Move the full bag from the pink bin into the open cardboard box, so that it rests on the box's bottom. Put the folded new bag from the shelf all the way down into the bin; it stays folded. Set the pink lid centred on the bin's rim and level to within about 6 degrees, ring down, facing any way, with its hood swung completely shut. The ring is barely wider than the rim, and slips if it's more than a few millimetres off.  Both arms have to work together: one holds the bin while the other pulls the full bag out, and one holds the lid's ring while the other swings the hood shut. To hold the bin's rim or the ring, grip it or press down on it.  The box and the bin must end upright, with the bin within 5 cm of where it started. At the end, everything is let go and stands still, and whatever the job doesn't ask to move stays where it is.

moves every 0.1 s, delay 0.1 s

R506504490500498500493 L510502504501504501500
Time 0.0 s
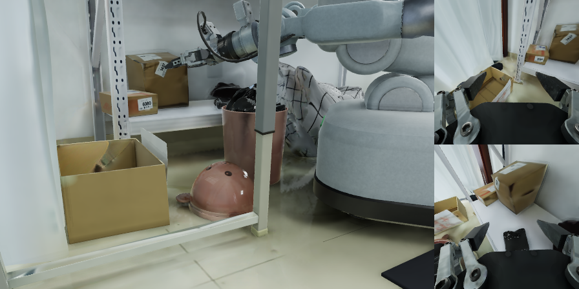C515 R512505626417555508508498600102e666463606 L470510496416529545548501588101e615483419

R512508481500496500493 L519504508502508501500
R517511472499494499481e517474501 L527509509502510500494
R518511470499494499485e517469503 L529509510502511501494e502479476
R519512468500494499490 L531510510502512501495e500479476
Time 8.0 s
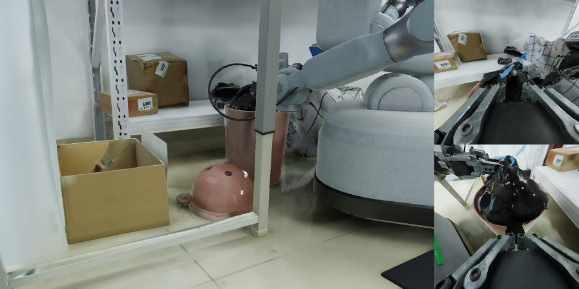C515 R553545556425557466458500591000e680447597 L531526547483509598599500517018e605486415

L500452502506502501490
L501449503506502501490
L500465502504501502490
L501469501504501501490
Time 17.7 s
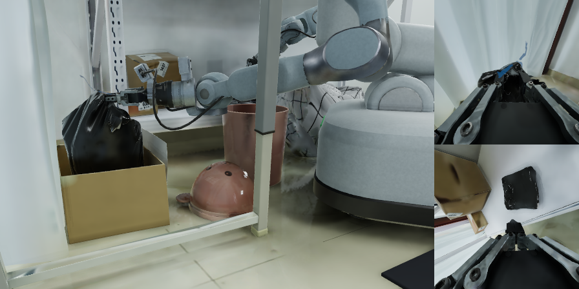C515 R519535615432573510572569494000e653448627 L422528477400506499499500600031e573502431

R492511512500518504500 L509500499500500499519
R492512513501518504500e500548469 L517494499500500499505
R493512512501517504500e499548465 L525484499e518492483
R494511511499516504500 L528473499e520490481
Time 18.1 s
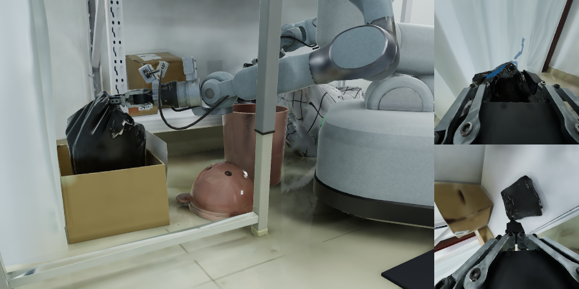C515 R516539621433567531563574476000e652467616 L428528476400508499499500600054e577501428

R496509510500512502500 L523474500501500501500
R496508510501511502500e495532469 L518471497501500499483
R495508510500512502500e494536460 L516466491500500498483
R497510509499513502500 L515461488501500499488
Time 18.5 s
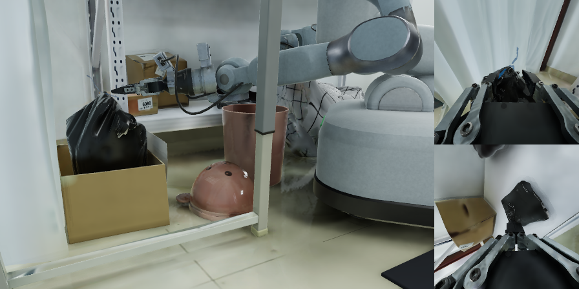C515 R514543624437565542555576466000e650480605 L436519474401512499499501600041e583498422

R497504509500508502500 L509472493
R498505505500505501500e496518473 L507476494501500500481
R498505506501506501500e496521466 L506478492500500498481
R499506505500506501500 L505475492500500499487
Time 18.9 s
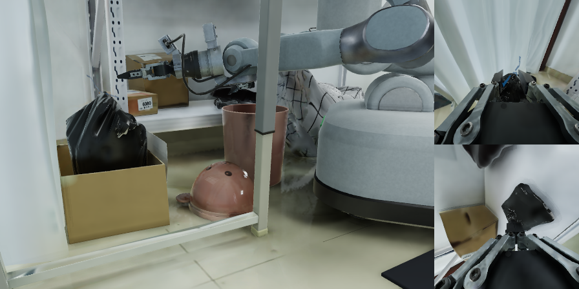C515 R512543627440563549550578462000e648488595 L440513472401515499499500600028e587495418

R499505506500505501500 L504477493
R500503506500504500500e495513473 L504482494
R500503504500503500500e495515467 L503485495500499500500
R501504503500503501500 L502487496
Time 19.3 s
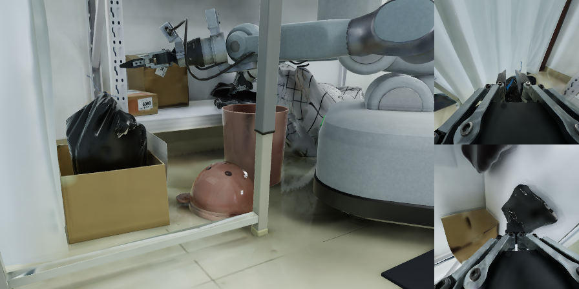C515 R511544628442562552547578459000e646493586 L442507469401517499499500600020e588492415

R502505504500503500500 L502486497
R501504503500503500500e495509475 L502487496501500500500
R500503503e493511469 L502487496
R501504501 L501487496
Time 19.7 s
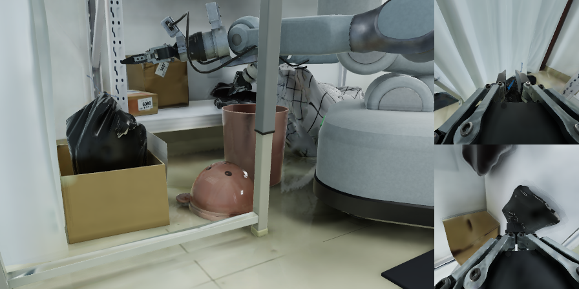C515 R511545629443561554544579457000e644497577 L443504468402518499499500600020e589492414

R503503503 L500492498
R502503501e499502495 L499494499
R502503501e499502495 L499495499
R502502500 L499494499
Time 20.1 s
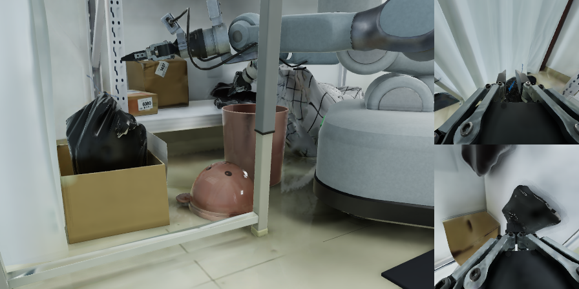C515 R511545629443562555544579457000e643498573 L443504468402518499499500600020e590491413

L499494499
L500495500
L500498500
hold
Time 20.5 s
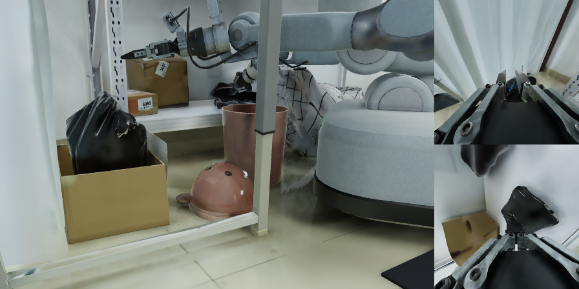C515 R511546629444562555544579457000e643498572 L443502468402518499499500600020e589491413

hold
hold
R499503501
R499505503
R499507504e495504491
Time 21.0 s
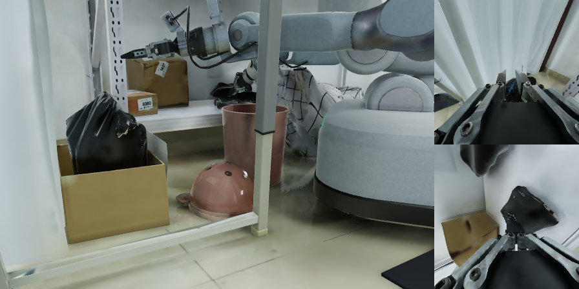C515 R511546629444562555545578457000e643498572 L443502468402517499499500600020e590491413

R498504503e495504490
R498504503
R497504504
R497506504
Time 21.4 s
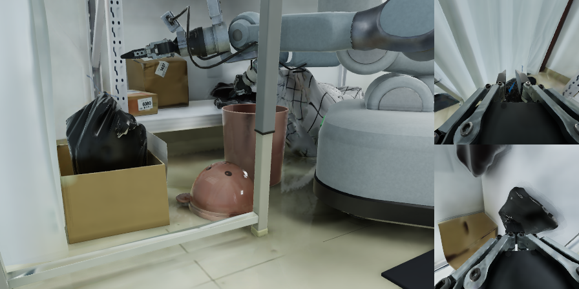C515 R511549630444562555545578457000e642499569 L443502468402517499499500600020e590491413

R498504503
R499505502
R499506501
R499508500
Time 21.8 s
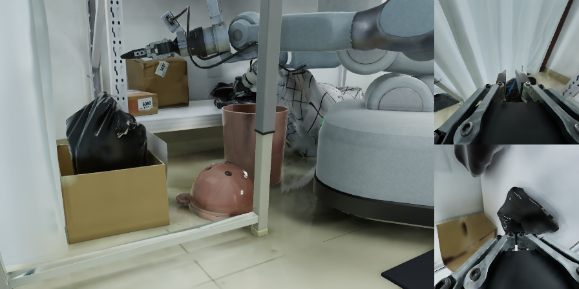C515 R511550631444562555544579457000e642499569 L443502468402517499499500600020e590491413

R500500500
R500500500500500500500
hold
hold
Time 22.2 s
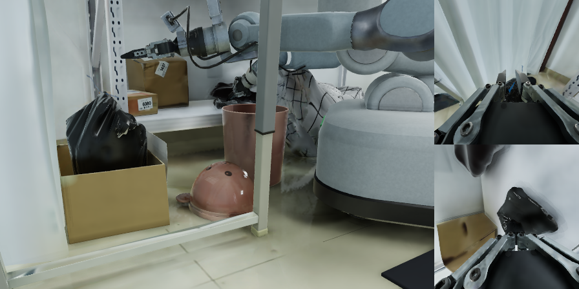C515 R510550632443561555544579457000e641499569 L443502468402517499499500600020e590491413

R500503499
R500504499
R502504496
R504503493
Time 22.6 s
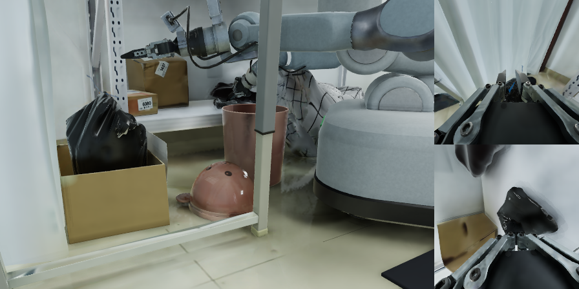C515 R510551632443561556544580458000e642499569 L443502468402517499499500600020e590491413

R508503487
R510502482
R512502477
R513501475
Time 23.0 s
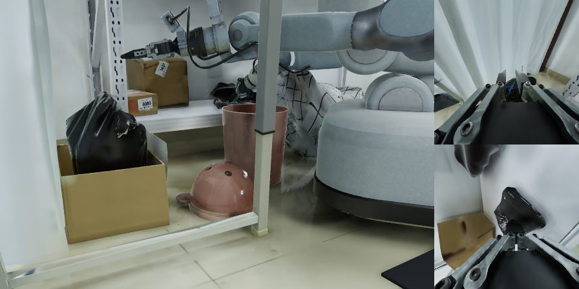C515 R514551627443561556544579458000e645498566 L443502468402517499499500600020e590491413

R513500476
R511500479
R508499484
R506498488
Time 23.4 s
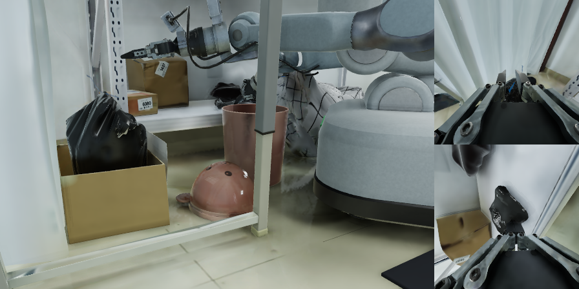C515 R519552618444562555545579457000e650495561 L443502468402517499499500600020e590491413

R504497491
R503497492
R503497493
R502497494
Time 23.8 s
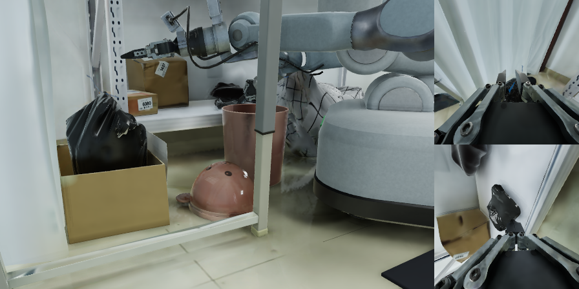C515 R521552615444562555544579457000e652494559 L443502468402517499499500600020e590491413

R502498494
R502497494
R502498495
R500497498
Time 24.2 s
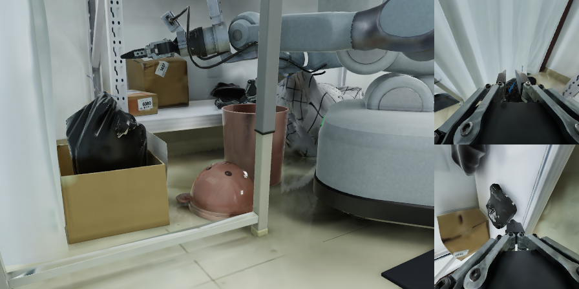C515 R522552612443562555544579457000e653493558 L443502468402517499499500600020e590491413

R499497500
R499497501
R499498501
R499498500
R499498500
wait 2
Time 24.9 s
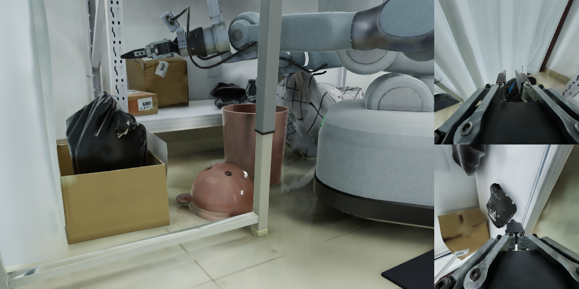C515 R522552612443561555544579457000e654493557 L443502468402517499499500600020e590491413

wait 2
R499494502
R497489505
R493487513
R489487520
R485493528
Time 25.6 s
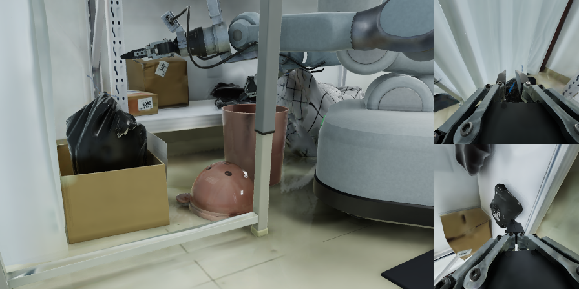C515 R520548615444562555544579457000e652494560 L443502468402517499499500600020e590491413

R484498530
R491502523
R493503518
R492504516
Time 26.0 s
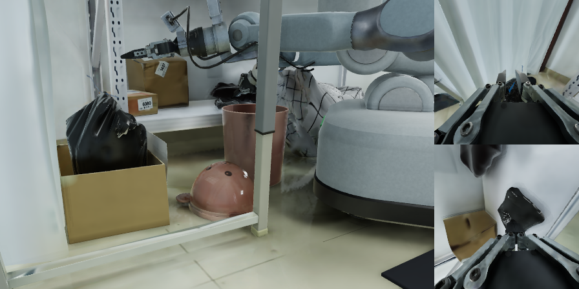C515 R515547624443561555544579457000e647497565 L443502468402517499499500600020e590491413

R492502518
R494503515
R497503510
R498506506
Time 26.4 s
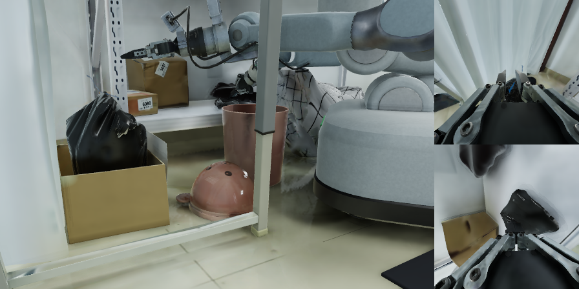C515 R512547630443561555543579458000e644498568 L443502468402517499499500600020e590491413

R499508504
R499509504
R499508504
R500508502
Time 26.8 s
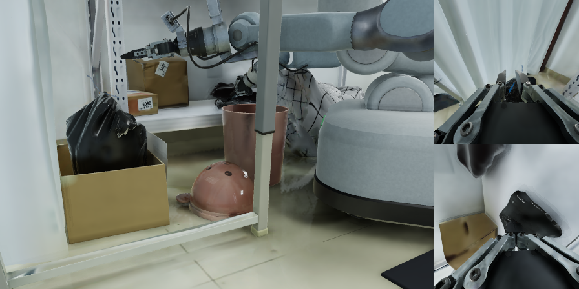C515 R512550631443561555544579458000e643499568 L443502468402517499499500600020e590491413

R501509501
R501507501
R501506500
R502506500
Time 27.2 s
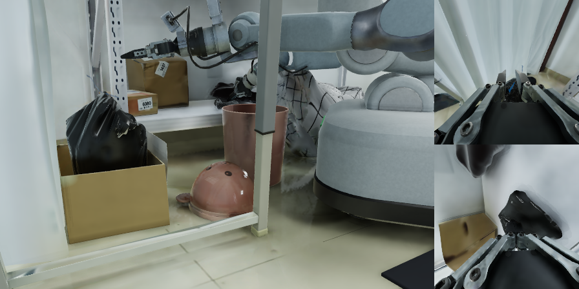C515 R511551631443560556543580458000e643499568 L443502468402517499499500600020e590491413

R502506500
R502506499
R502505499
R502505499
R502505499
R503506498
R505508496
R507508491
R509508488
R508508487
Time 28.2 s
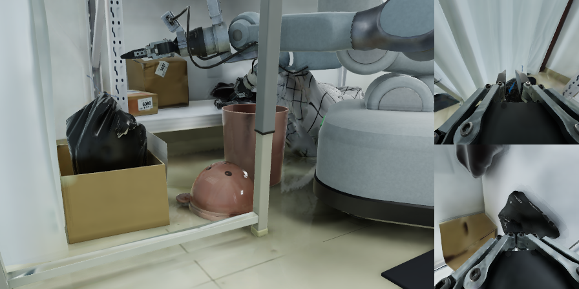C515 R512551630443560556543580459000e643499567 L443502468402517499499500600020e590491413

R507507488
R507507489
R507507489
R507506489e507496501
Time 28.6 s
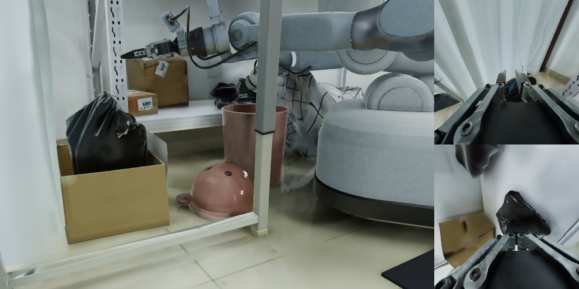C515 R514552627443560556543580458000e645498565 L443502468402517499499500600020e590491413

R506505490e506497502
R504505493
R503505496
R502504497
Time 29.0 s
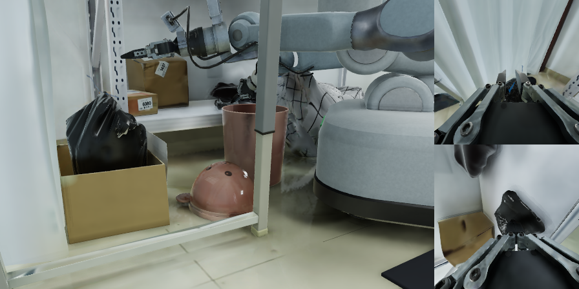C515 R515552625443560556543580458000e647497565 L443502468402517499499500600020e590491413

R502504497
R502504497
R502504497
R502504498
R502503498
R503504495
R505504492
R507504489
R507503489
R505502490
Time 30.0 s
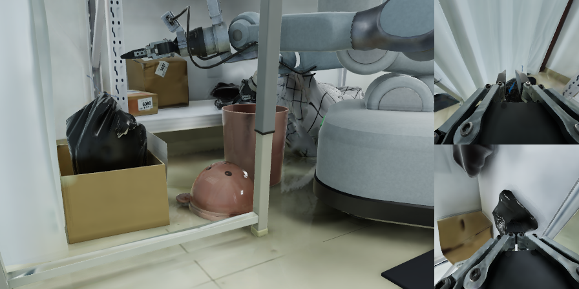C515 R517553623443561556544580458000e648496564 L443502468402517499499500600020e590491413

R504501493
R503501493
R504500493
R504500494
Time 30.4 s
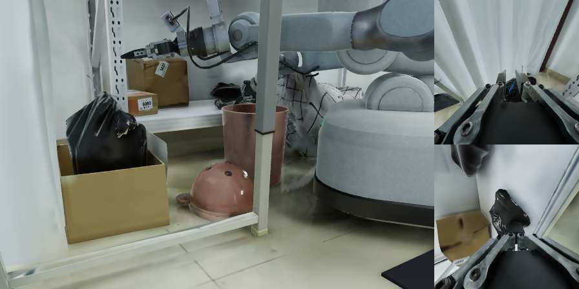C515 R519553620443561555544579458000e650495563 L443502468402517499499500600020e590491413

R502499497
hold
R499498500
R499498500
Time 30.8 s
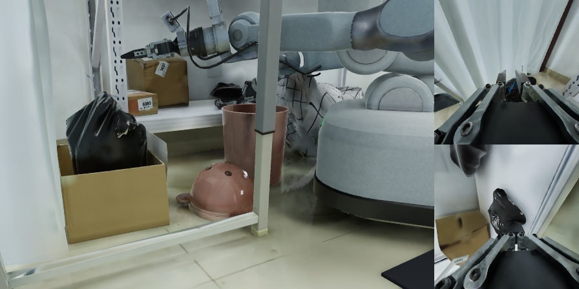C515 R519554619443561555544579457000e650495563 L443502468402517499499500600020e590491413

R499498501
R499498501
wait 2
R497494505498500498500
R495489508496500496500
R490479517495501495500
R487473522494501494500
R482475531493500493500e462514527
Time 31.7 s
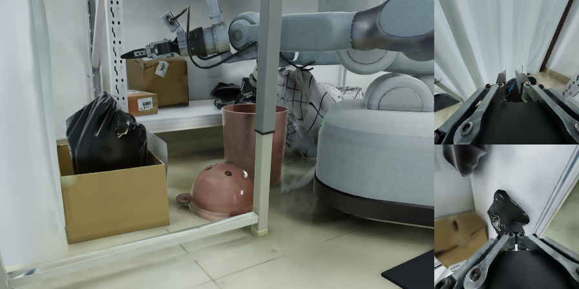C515 R518549622450572549551570450000e644498570 L443502468402517499499500600020e590491413

R481483535492500492500e455514527
R487490526495501495500
R489495527495500494500
R489501529492499491500
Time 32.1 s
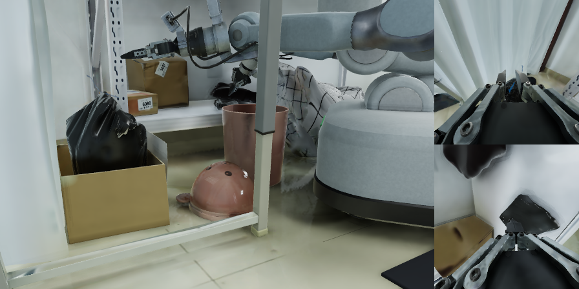C515 R513546631457580542557560444000e632501579 L443502468402517499499500600020e590491413

R488495532496501494500e467501525
R488498530495500494500e467499523
R488504530492499492500
R489507531496501495500
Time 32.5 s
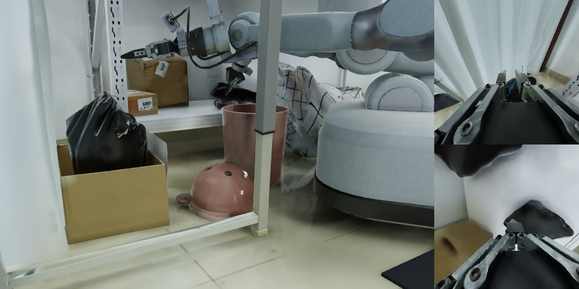C515 R509546640465588532564548440000e620501589 L443502468402517499499500600020e590491413

R493517518498501498500
R498527505e498498505
R498525504e501498504
R502516498
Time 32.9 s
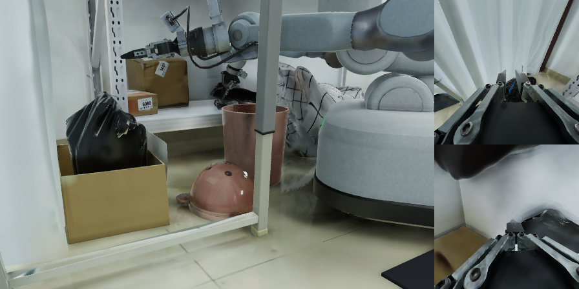C515 R505553647467590530565544438000e614500593 L443502468402517499499500600020e590491413

R506509489
R505503484
R505499484
R505499484
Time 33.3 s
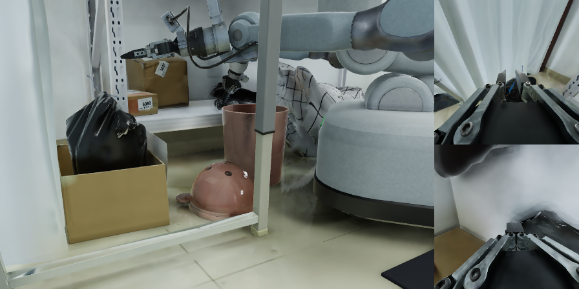C515 R507556643468590530565544438000e616501592 L443502468402517499499500600020e590491413

R505499483
R505500482
R505499482
R505500484
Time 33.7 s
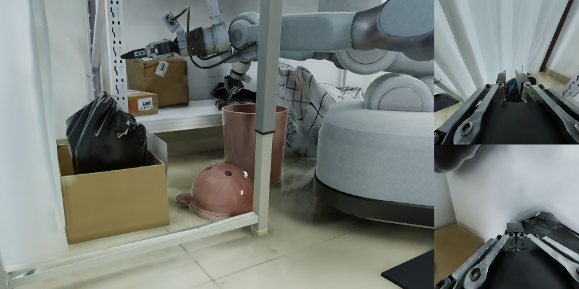C515 R510555635468590530565544438000e620501589 L443502468402517499499500600020e590491413

R504499486
R504499489
R502499494
R502500495
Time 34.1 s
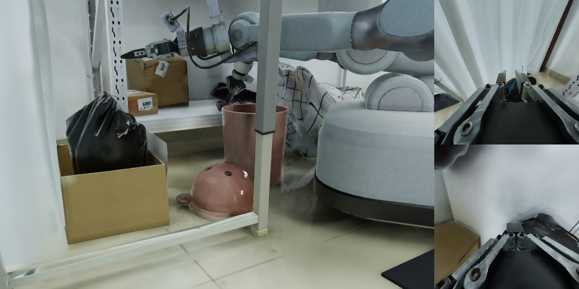C515 R511555631468590530565544438000e622502587 L443502468402517499499500600020e590491413

R502500494
R502500492e501503492
R502500493e500503491
R502500494
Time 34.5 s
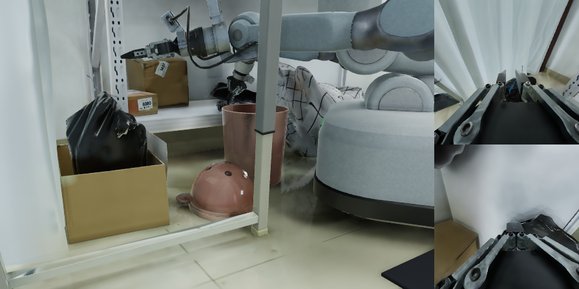C515 R512556628468590530565544438000e623502585 L443502468402517499499500600020e590491413

R502499498
hold
hold
hold
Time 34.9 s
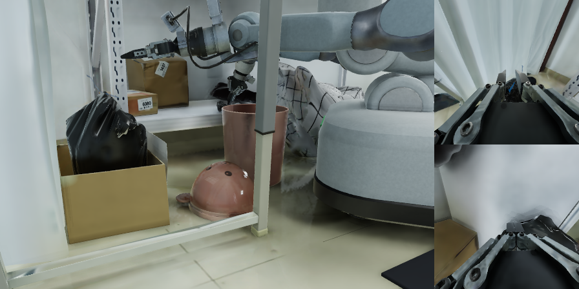C515 R512555628468590530565544438000e623502584 L443502468402517499499500600020e590491413

hold
R503500496
R505500491
R505486491503499503500
R503472495506499506500
R503471492509498510500
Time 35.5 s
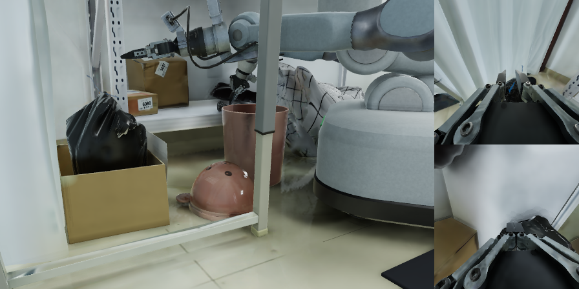C515 R514552625466588532564547439000e627502581 L443502468402517499499500600020e590491413

R505477487509497511500e534495473
R510491475509495512514e544491463
R509497470510495513506
R513504465510494512505
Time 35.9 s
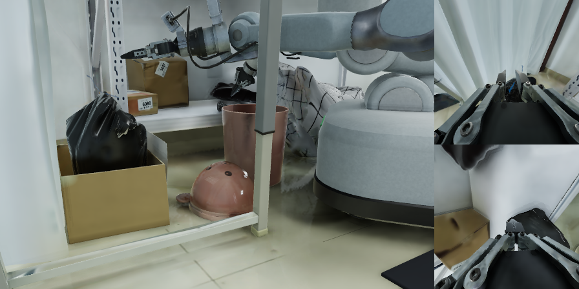C515 R516544620450575543557566450004e641499571 L443502468402517499499500600020e590491413

R512503464510494513500
R514504466509495512500
R514506466509495512500e535474488
R517509471508495511520e531475498
